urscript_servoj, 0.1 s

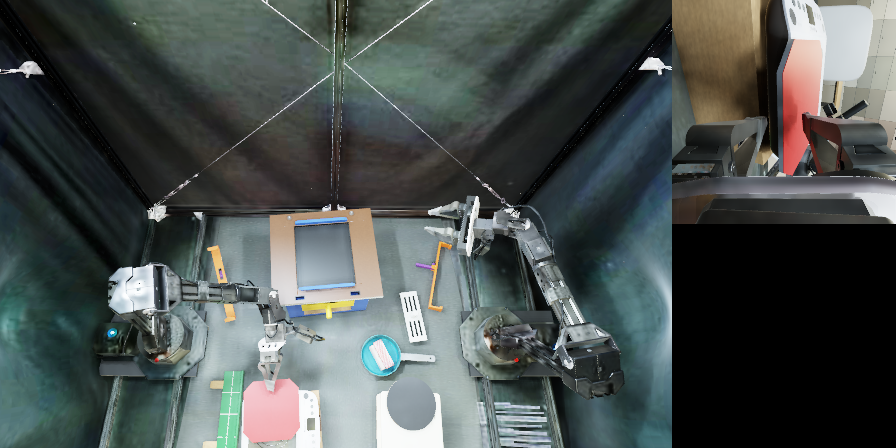R joints -81 -31 40 68 61 94, 251 -243 306, 28 86 -42, 95 -31 -1, 40. L joints 14 8 37 -68 78 44, -125 157 141, -91 -9 -40, -40 -3 92, 30. Camera -223 18 1238, 45 -2 -90, 0 -100 2
servoj([-1.4182, -0.5410, 0.6971, 1.1795, 1.0626, 1.6366]) # right
rq_move(89) # right
servoj([0.2358, 0.1348, 0.6502, -1.1781, 1.3623, 0.7734]) # left
rq_move(128) # left

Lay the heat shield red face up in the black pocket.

rq_move(87) # right
servoj([0.2328, 0.1366, 0.6435, -1.1711, 1.3699, 0.7589]) # left
rq_move(203) # left
